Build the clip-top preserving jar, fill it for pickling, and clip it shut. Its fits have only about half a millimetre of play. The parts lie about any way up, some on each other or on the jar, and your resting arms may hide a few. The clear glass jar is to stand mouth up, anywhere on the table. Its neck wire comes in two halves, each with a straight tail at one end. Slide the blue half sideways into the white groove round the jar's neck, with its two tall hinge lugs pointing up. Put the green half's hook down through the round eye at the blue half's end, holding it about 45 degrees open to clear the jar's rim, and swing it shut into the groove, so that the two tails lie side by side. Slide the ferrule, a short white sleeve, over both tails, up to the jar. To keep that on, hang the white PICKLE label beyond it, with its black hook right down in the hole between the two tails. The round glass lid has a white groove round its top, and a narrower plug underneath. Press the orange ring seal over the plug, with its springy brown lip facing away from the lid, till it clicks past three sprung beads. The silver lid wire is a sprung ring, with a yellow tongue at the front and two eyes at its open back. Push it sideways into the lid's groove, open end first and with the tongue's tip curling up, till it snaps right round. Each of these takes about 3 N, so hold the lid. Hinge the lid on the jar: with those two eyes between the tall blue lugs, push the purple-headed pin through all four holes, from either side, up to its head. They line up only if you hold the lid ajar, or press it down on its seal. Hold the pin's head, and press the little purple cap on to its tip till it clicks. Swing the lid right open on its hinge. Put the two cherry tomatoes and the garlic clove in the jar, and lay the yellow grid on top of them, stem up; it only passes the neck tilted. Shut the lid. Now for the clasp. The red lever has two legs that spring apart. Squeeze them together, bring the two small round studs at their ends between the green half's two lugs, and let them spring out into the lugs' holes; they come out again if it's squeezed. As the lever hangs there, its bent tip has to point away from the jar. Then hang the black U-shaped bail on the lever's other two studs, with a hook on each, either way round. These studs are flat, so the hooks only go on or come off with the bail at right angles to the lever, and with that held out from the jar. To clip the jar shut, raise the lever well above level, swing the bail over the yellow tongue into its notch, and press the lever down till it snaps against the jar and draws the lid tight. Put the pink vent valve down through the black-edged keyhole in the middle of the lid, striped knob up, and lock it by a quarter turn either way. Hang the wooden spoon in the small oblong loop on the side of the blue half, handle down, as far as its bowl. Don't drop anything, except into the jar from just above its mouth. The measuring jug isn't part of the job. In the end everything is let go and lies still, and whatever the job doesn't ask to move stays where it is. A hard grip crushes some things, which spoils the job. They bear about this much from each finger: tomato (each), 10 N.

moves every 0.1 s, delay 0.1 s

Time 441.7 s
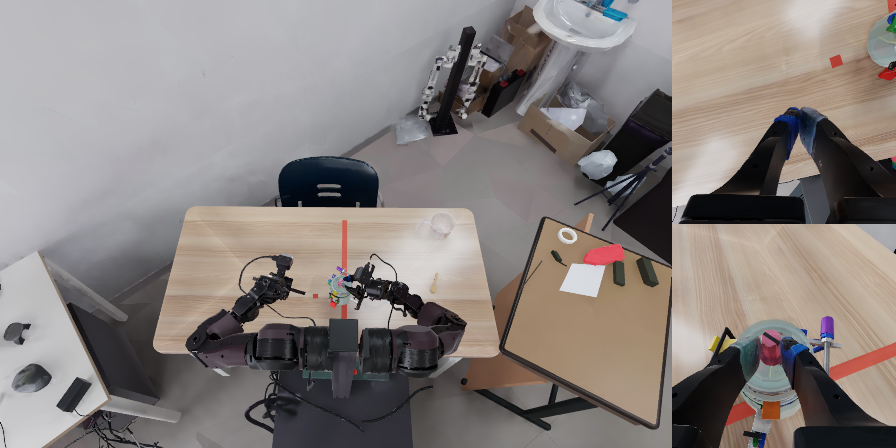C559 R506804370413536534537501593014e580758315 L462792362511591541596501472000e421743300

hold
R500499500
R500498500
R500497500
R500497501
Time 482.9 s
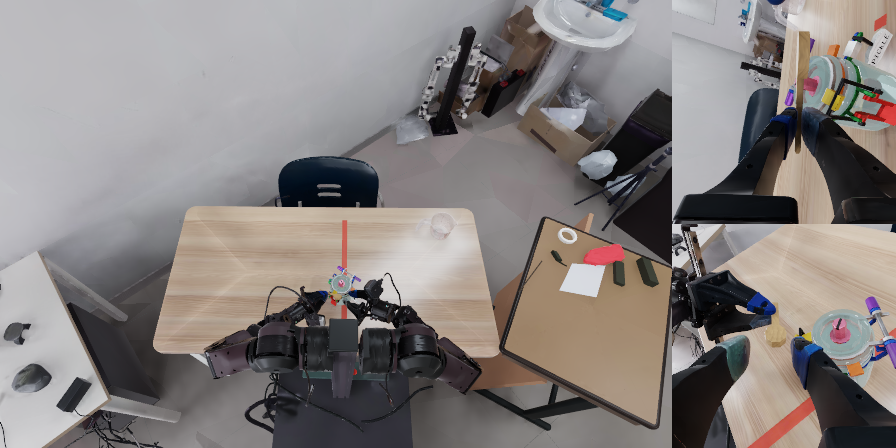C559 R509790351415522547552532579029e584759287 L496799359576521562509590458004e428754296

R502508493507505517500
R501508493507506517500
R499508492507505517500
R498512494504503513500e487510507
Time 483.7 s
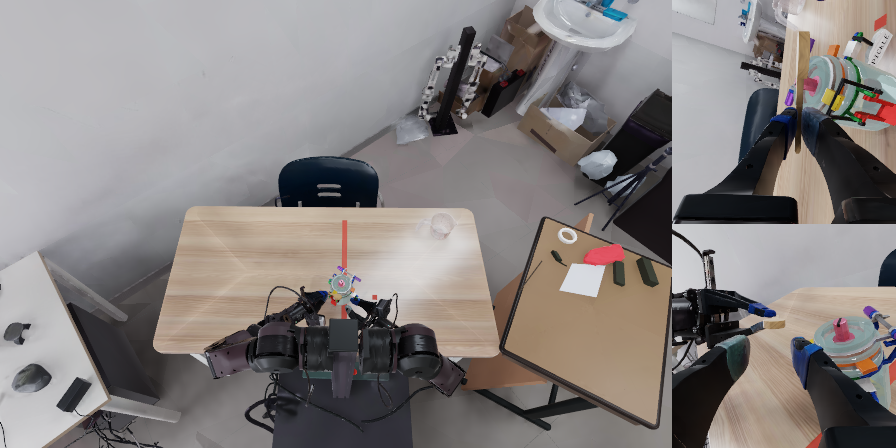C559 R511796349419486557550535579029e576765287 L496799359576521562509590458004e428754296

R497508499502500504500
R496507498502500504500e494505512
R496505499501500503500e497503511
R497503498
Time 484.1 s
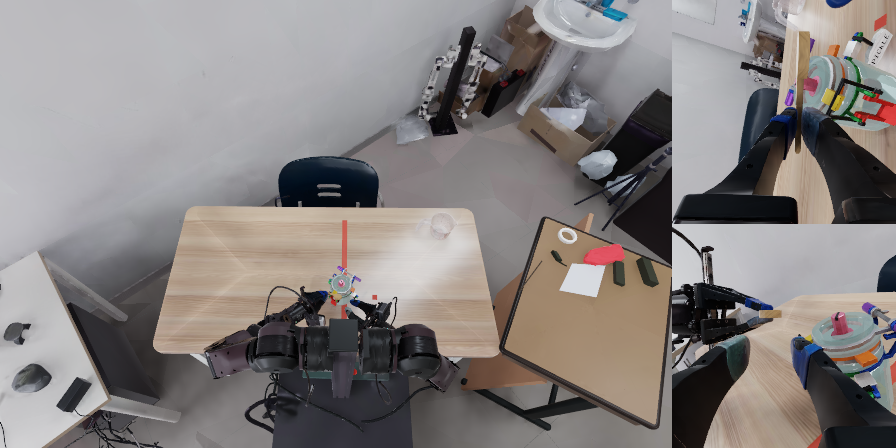C559 R511799349420481557549536580029e573767290 L496799359576521562509590458004e428754296

hold
R498499500
R498499500
R498499499
R498500499
hold
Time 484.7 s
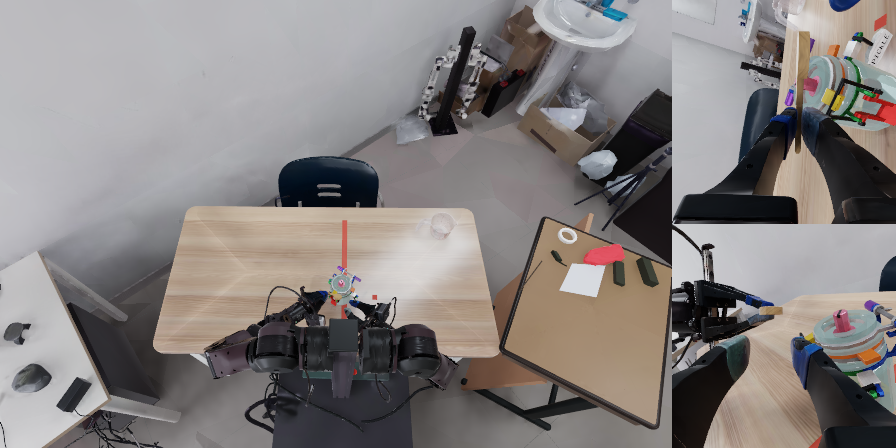C559 R510798349420480557549536580029e573767291 L496799359576521562509590458004e428754296

hold
hold
R495498503
R490496506
R488495508
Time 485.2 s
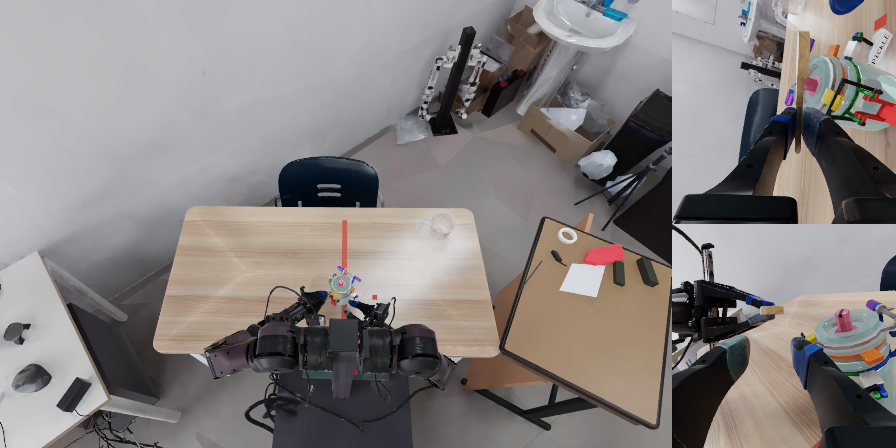C559 R509799349420481557549536580029e572768291 L496799359576521562509590458004e428754296

R489494508
R492496507
R494496506
R495497506
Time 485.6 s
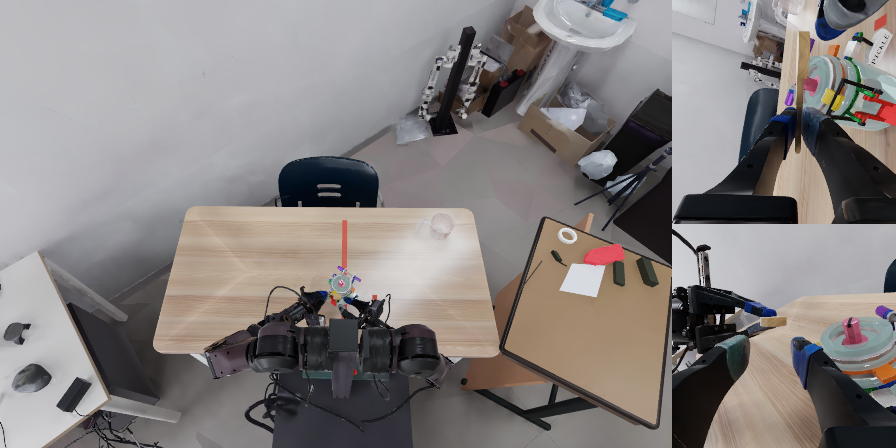C559 R505798351420481557548536580029e571769292 L496799359576521562509590458004e428754296

R496497505e501500508
R495497505e501500509
R494498503
R497498503
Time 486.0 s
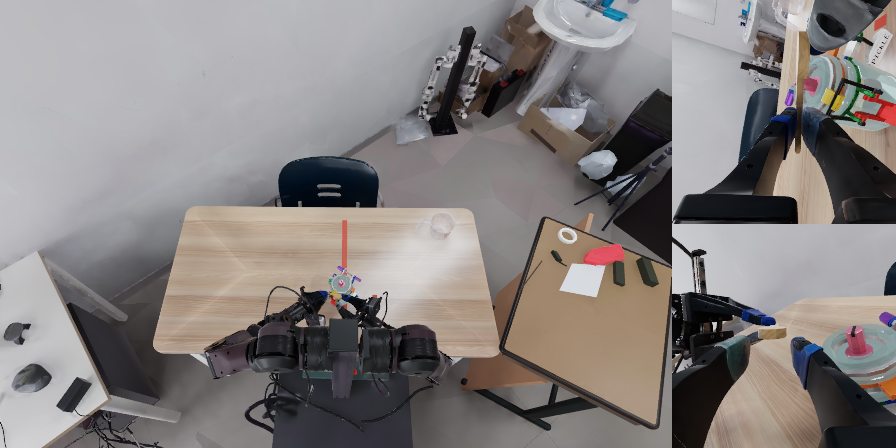C559 R503797353421480557548537580029e570769294 L496799359576521562509590458004e428754296

R499499502
R500499501
R500499501500501501470
R500500500500501501470
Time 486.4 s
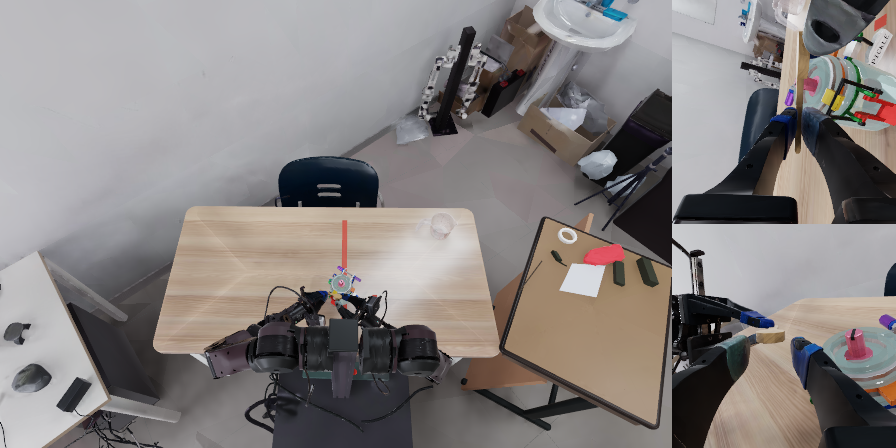C559 R503796354421480557549536580020e570769295 L496799359576521562509590458004e428754296

R499500500500500500481
R499499500500500500481
R500499500500500500481
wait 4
L500500500500500500514
L500501500500500500510
L500500501500500500507
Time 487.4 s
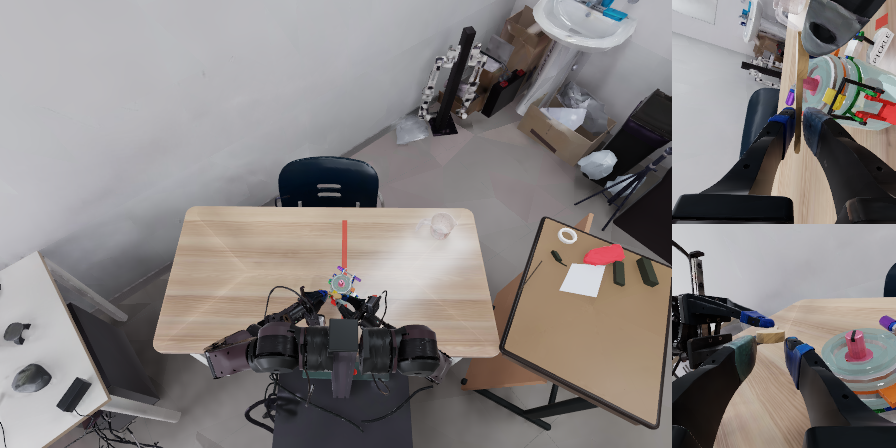C559 R503796354421480558549536580020e570769295 L496799359576521562509590458014e428754296

L500500500
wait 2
L495498496
L490497492
L491499493
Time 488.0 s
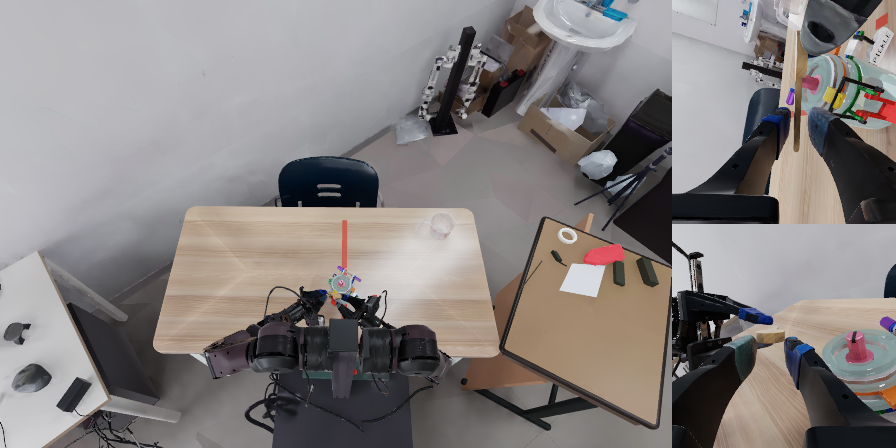C559 R503796354421480558549536580020e570769295 L495798358576521562509591459014e427753295

L492499493
L493497494
L493498493
L493498494
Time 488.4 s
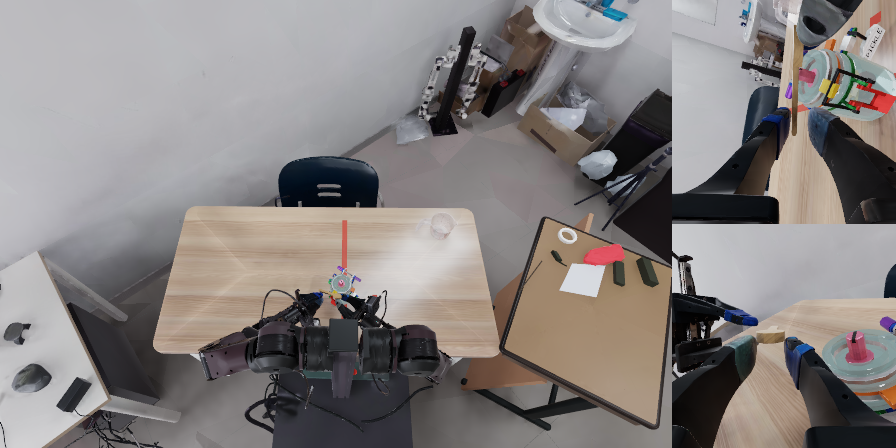C559 R503796354421480558549536580020e570769295 L492798355576521562509591458014e425750294

L494498494
L493498495
L494498495
L496499496
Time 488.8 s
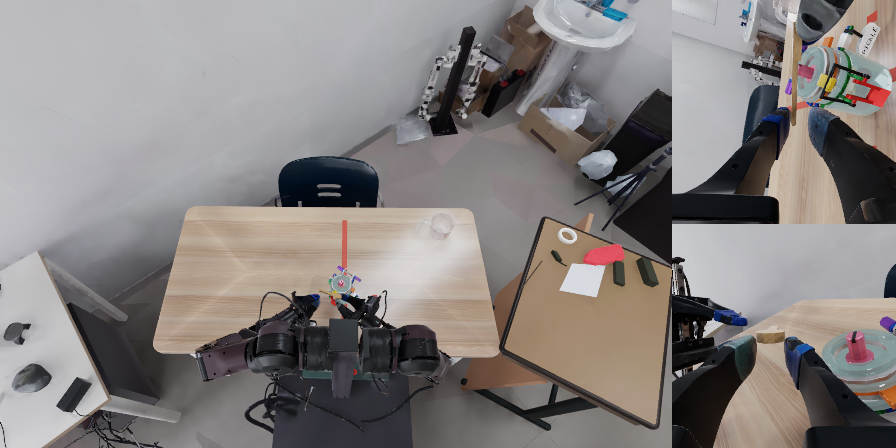C559 R503796354421480558549536580020e570769295 L489797354576521562509590458014e424748293

L498499498
hold
hold
hold
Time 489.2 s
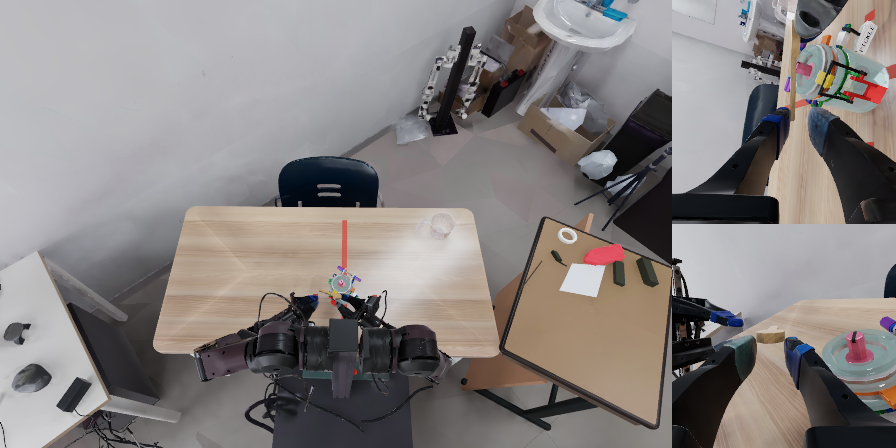C559 R503796354421480558549536580020e571769295 L489797353576521562509590458014e423747293

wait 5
R496497510498500493490 L496500501494494498500
R493494519495500487490 L492499503488489496500
R494488524496501486490 L490499503486487496500
R494487525496501485490 L489499503486486497500
R493486526496501484490 L489500502486487497500
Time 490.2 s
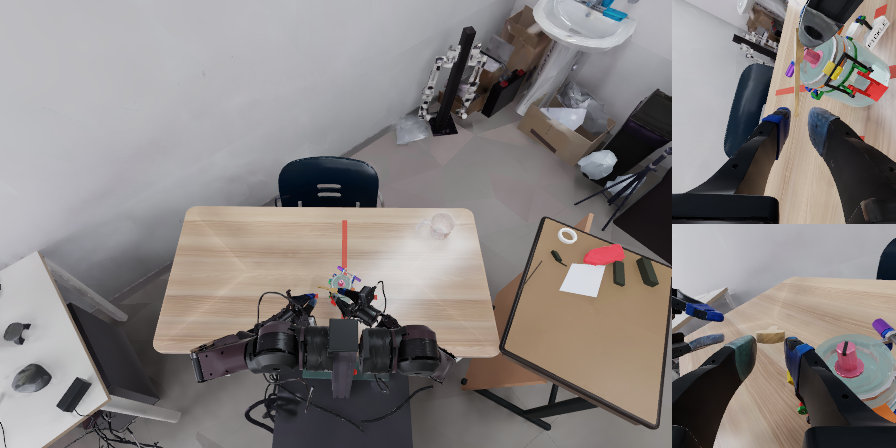C559 R500796361419503558556532576020e573767296 L485796355565528570523581446014e422745292

R492485526496500485490 L489500502486487497500
R492485526496500485490 L488500503486487497500
R493486526496500485490 L490499502486487497500
R494489519497499484490 L489499502486487497500
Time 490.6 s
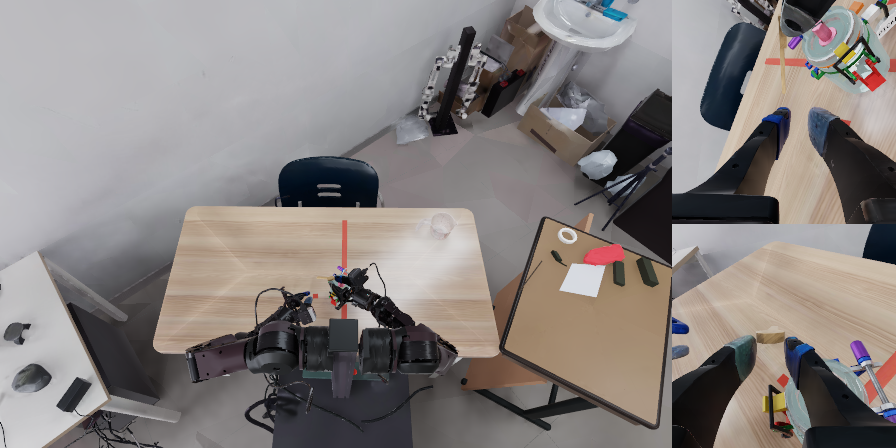C559 R497794370423528557563524574020e574766302 L481795356553539575538568437014e420741292

R495492512497498483490 L490499502486487497500
R496496506496497482490 L489500503486487497500
R495497505496497482490 L490499503487487496500
R495497506497497482490 L490498503487487497500
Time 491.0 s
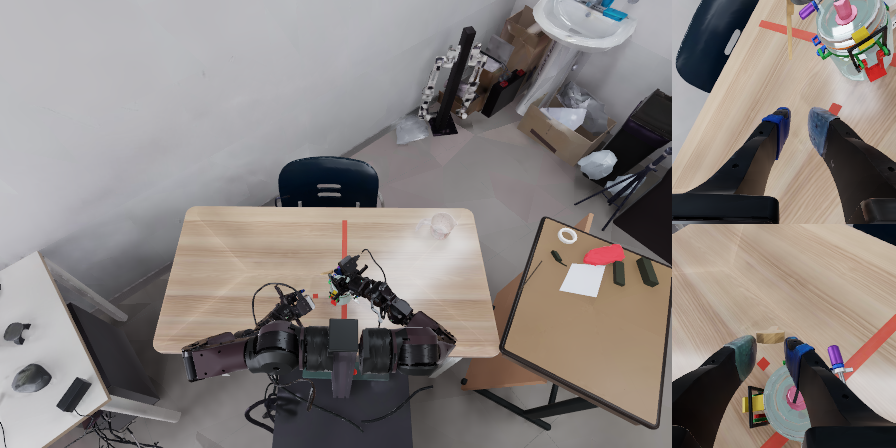C559 R498794374432552552566512574020e573765310 L477795358541551575554553435014e419739292

R494497506497497482490 L490498503486487497500
R494497507497497482490 L490497503487487496500
R494497507497496482490 L490496505488487497500
R496499507497497482490 L490497505487487497500
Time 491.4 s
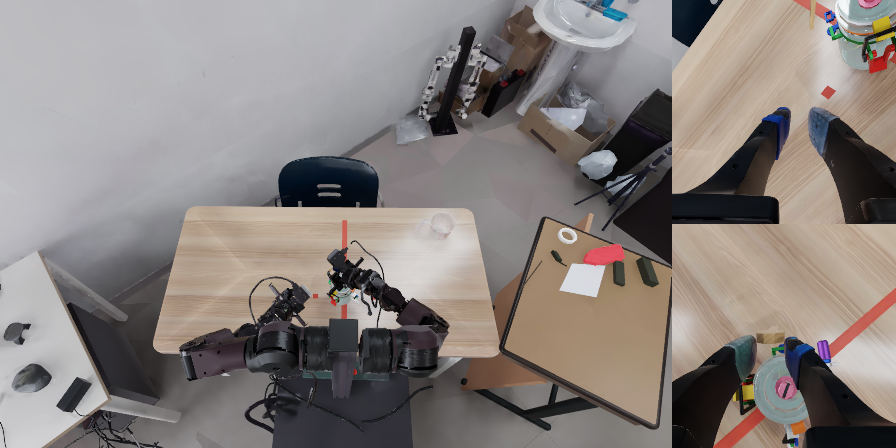C559 R497795376447572545564500576020e568763320 L473795358529565570569536437014e419737293

R497500507496497481490 L490496506488487496500
R496500507496497481490 L490495506488487496500
R495498508497497481490 L490496506488487497500
R496499507496497481490 L490495507488487497500
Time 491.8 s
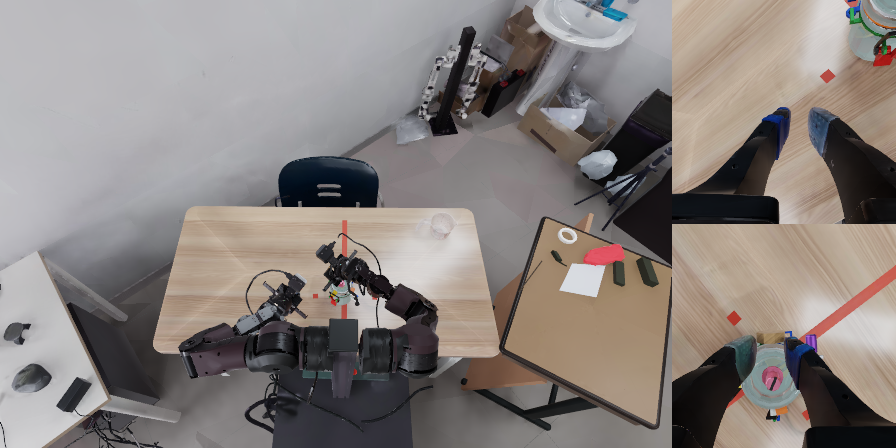C559 R497796378467587538560488579020e559759329 L468795359520577561582522446014e419738294

R496500507496497481490 L491495507488487496500
R497500507496497482490 L492495507489487496500
R497500506497497484490 L492496507491488496500
R497499505498498487490 L494496507493491497500
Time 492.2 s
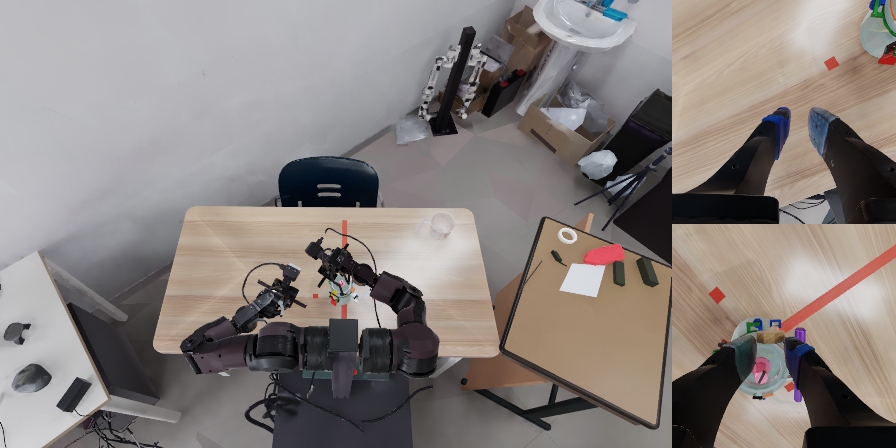C559 R497797380489595531554480582020e550754336 L465793360514585550591509459014e419740297

R497502502499499493490e490489509 L494497506493492498500
R498505501e498493505 L494498505493492498500
R500507501 L494498505493491497500
R501505501 L496498504495493498500
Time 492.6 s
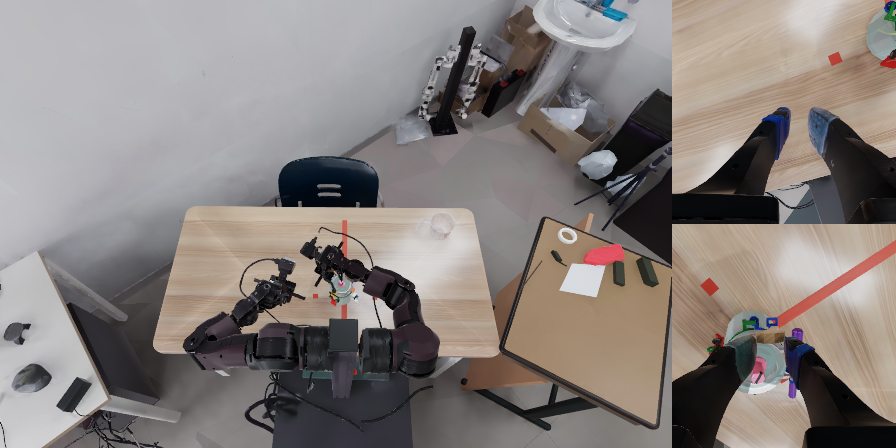C559 R496798380494595530551477583020e547751339 L462793361511590542595502469014e420741299

R500503500 L498498504498497499500
L500499502
hold
hold
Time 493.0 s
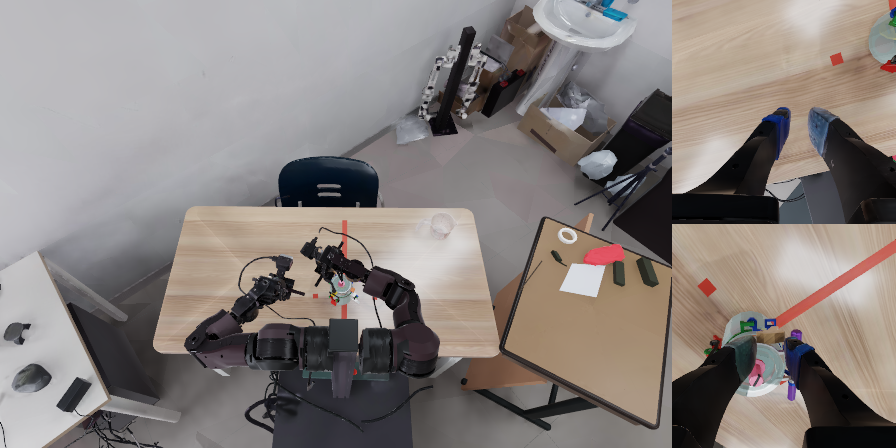C559 R496799381494595530551477583020e547751339 L462792361511591541596501471014e421742300

hold
hold
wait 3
R499502499500499500490
R499505498500498501490
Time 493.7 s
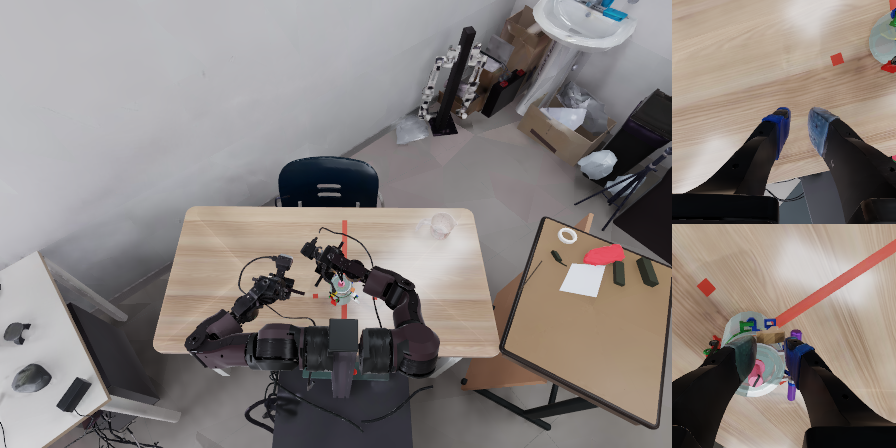C559 R496799381494595530551477583020e547751339 L462792362511591541596501472014e421742300

R500505498
R501505498
R501504499
R501503499
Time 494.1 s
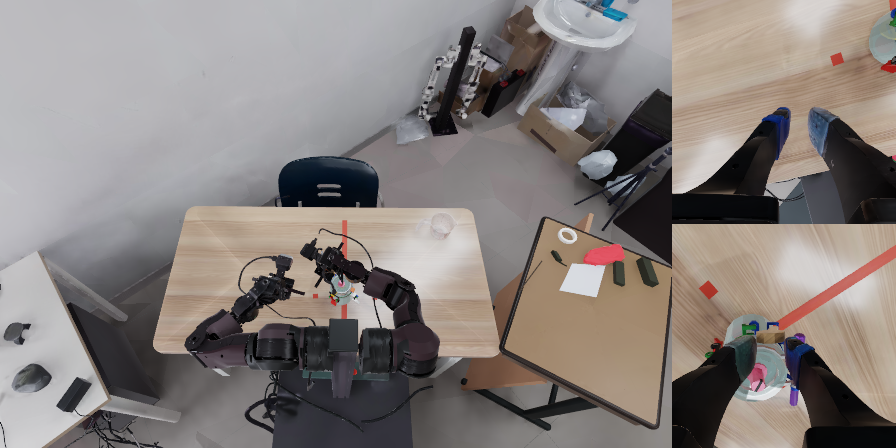C559 R496800380493595530551477583020e547751338 L462792362511591541596501472014e421742300

R501503499
R501502500
hold
hold
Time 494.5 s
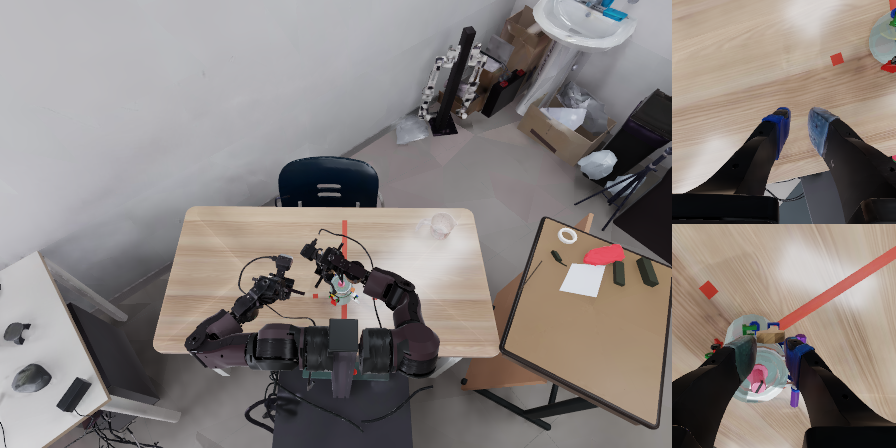C559 R496801380493595530551478583020e547752338 L462792362511591541596501472014e421742300

hold
hold
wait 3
R499501500501500499490
R499502499
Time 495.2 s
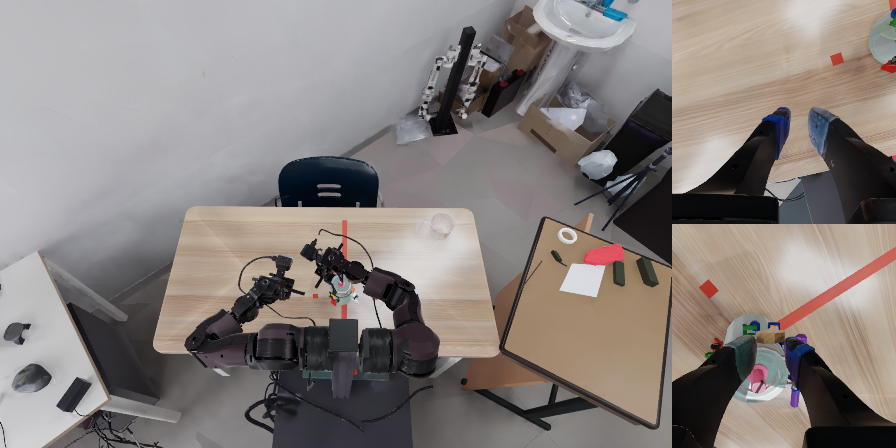C559 R496801380494595530550477583020e547752338 L462792362511591541596501472014e421742300

R498502499501501499490
R496502498
R500502498500501504490
R504501498499501509490
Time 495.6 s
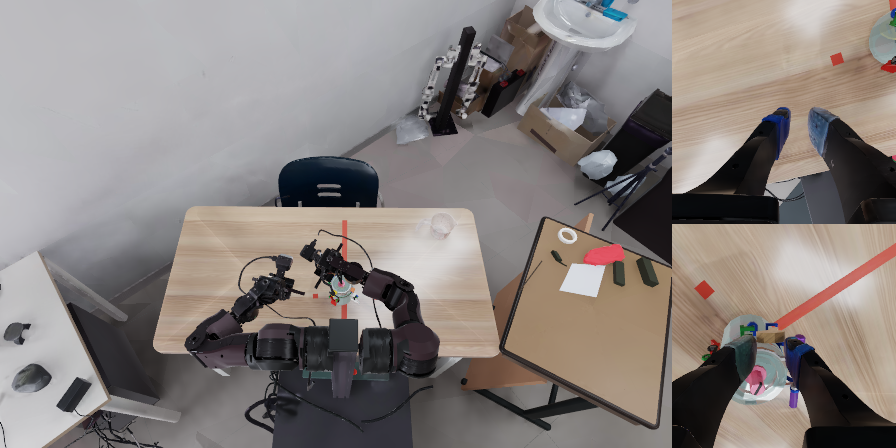C559 R496801380493594532550475583020e548752338 L462792362511591541596501472014e421742300

R508502499498502512490
R509502499498502512490
R509503498498501511490
R509504498497501510490
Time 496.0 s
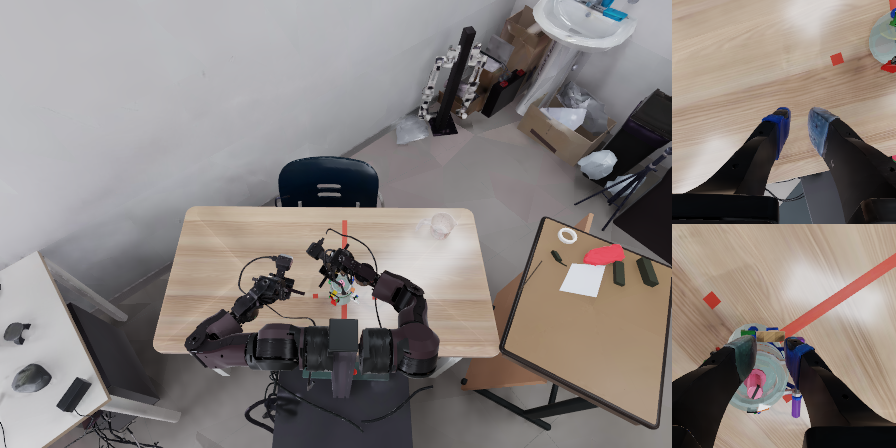C559 R497801381478592532555484582020e554754335 L462792362511591541596501472014e421742300

R508505497497501507490
R508505497497501507490
R510506497497501508490
R509506496497501506490
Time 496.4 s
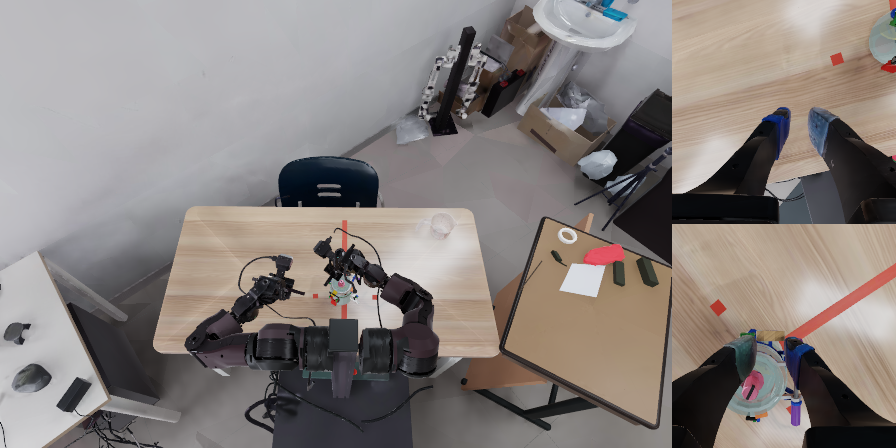C559 R499800382466589532557493582020e559756333 L462792362511591541596501472014e421742300

R507507496498501502490
R505507496
R505507495
R505506495497501498490
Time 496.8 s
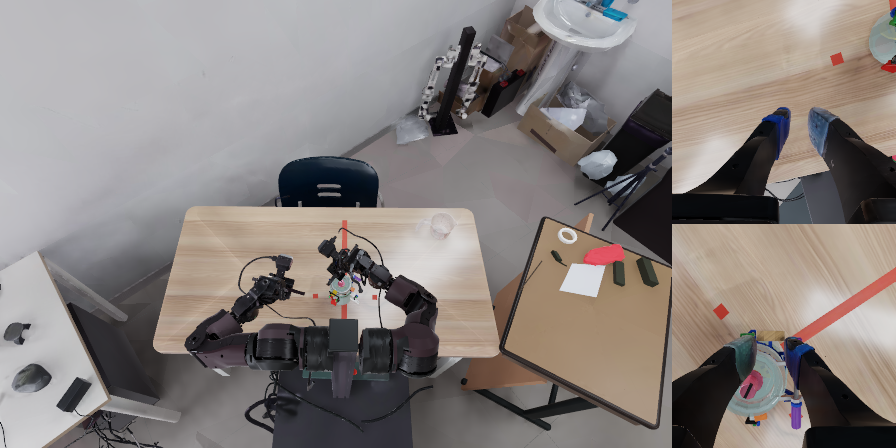C559 R499800382463587532557494582020e562756332 L462792362511591541596501472014e421742300

R505507495497501498490
R505507496498501498490
R505507495
R504507495498500498490
R504507495497500498490
R505507495497501498490
R504504497498501499490
R503502498
R502500499499500500490
R501498500500500500490
R498498499502499495490
R496499498503499491490
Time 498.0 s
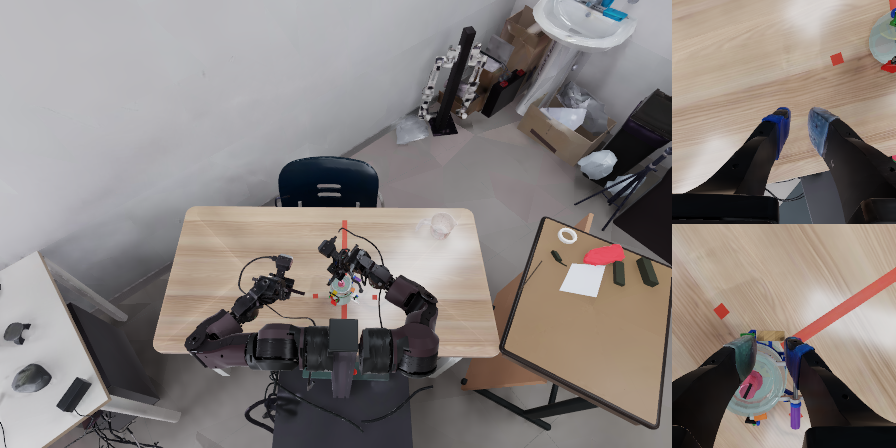C559 R500800382464588532557493582020e561756332 L462792362511591540596501472014e421742300

R494499497502498492490
R494499496502498493490
R494499497502498492490
R494499498502498492490
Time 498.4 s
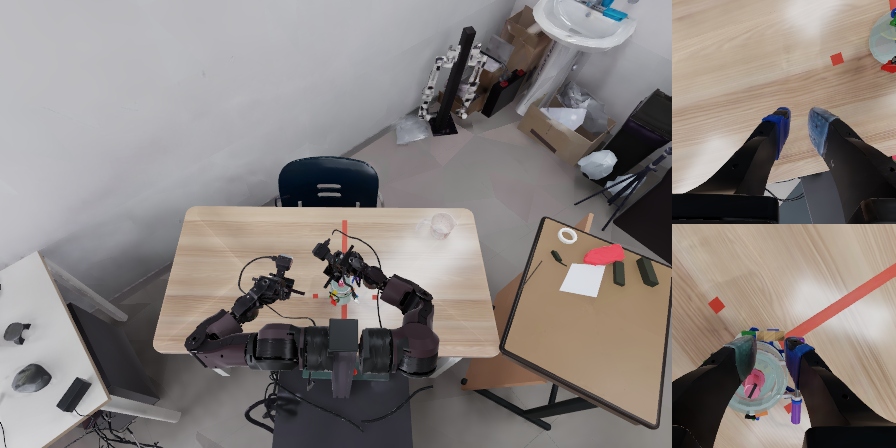C559 R498800380474590534553484583020e558756334 L462792362511591540596501472014e421742300

R496500499501499496490
hold
R500501501
hold
